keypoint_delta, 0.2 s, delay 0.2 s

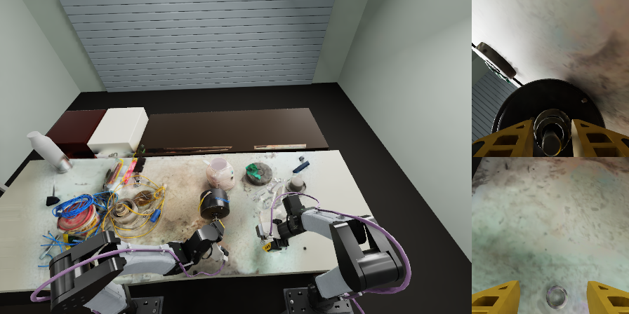R 95 812 293, -71 70 -7, -18 -9 98, 44. L -87 788 339, 32 57 76, -77 62 -15, 23. Camera 847, -1 75 67, 100 1 0

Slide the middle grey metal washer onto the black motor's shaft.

R500500500500500495499499504 L500500500489508498510491502
